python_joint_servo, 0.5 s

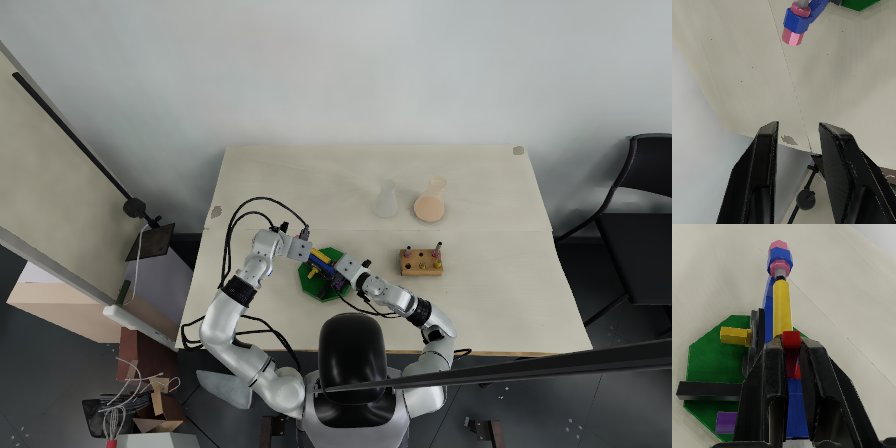R joints -57 -36 32 -24 53 62 -9, 340 28 147, 67 63 -40, 74 -63 23, 8. L joints -124 72 -89 4 -9 17 -73, 365 171 256, 52 3 -85, -81 33 -48, 23. Camera -96 17 1053, 53 1 -85, -3 -100 -3
right.servo_j([-0.995, -0.627, 0.562, -0.417, 0.919, 1.082, -0.150])
right.gripper.move(0.008)
left.servo_j([-2.162, 1.261, -1.560, 0.066, -0.152, 0.294, -1.267])
left.gripper.move(0.023)

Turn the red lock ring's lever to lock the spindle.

right.servo_j([-0.983, -0.620, 0.421, -0.249, 1.072, 1.065, -0.009])
right.gripper.move(0.000)
left.gripper.move(0.024)
